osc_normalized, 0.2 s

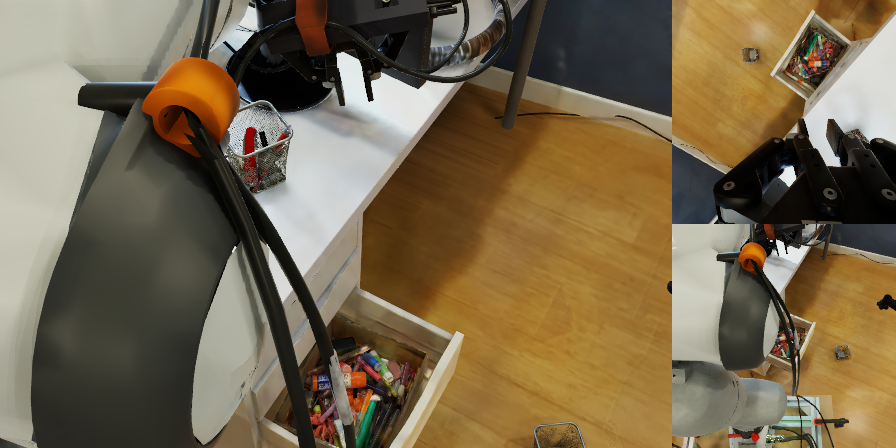R 518 -109 361, 5 -17 -98, -16 97 -17, 26. Camera -94 -152 900, 62 6 -78, 10 -99 0

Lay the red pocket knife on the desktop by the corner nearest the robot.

[0.102, 0.107, -0.090, 0.041, -0.035, -0.006, 0.40]
